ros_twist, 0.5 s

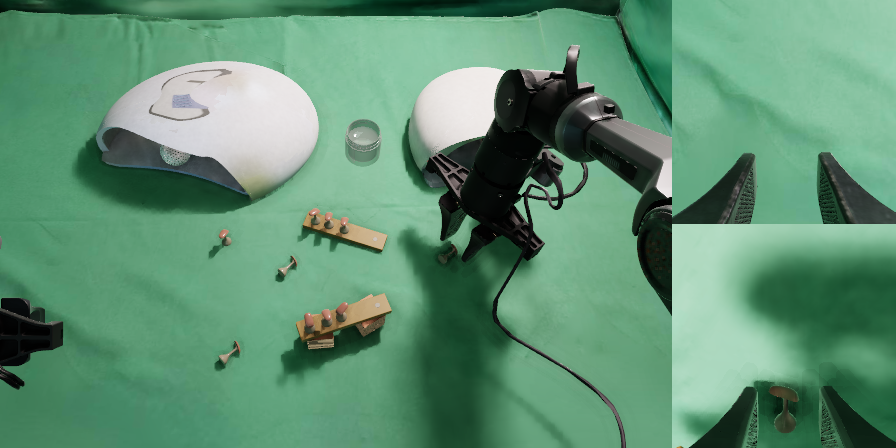R 355 -168 24, -17 20 -97, -79 -62 1, 29. L 209 282 153, 50 0 -86, -2 -100 0, 30. Camera -1 -13 681, 50 0 -86, -1 -100 0

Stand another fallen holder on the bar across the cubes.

right_twist: {linear: {x: 0.001, y: -0.002, z: -0.003}, angular: {x: 0.00, y: 0.01, z: -0.01}}
right_gripper: {position: 0.024}
left_twist: {linear: {x: 0.000, y: 0.000, z: 0.000}, angular: {x: 0.00, y: 0.00, z: 0.00}}
left_gripper: {position: 0.030}
